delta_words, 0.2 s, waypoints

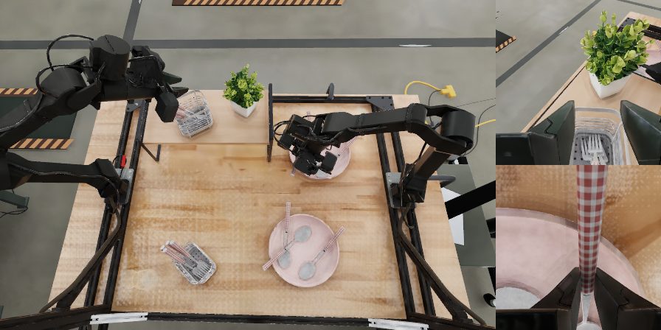R 155 874 386, -22 97 10, -87 -24 44, 9. L -179 578 453, 71 55 45, 54 -1 -84, 33. Camera 910, -2 92 38, 100 2 0

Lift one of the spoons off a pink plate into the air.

R left 2 up 31 near 4 tipaway 0 close 9 L left 6 up 27 near 8 tipaway 0 open 1
